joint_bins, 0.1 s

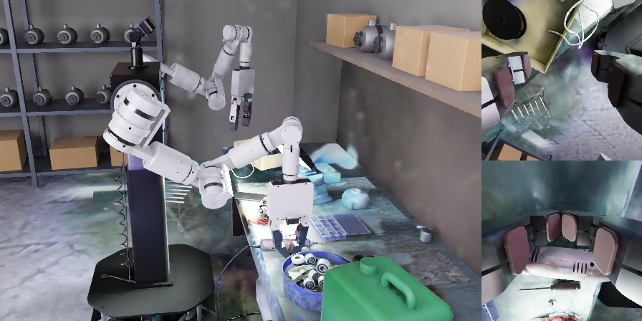R joints 145 -106 -71 -70 151 -119 -107, 506 -379 12, 1 -1 -100, -100 -3 -1, 14. L joints -150 -73 113 -105 -69 148 -22, 443 440 259, -8 -2 -100, -65 -76 7, 102. Camera 134 -1829 914, 13 93 -34, 99 -14 0

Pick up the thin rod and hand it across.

128 128 128 128 128 128 128 35 128 128 128 128 128 128 128 255
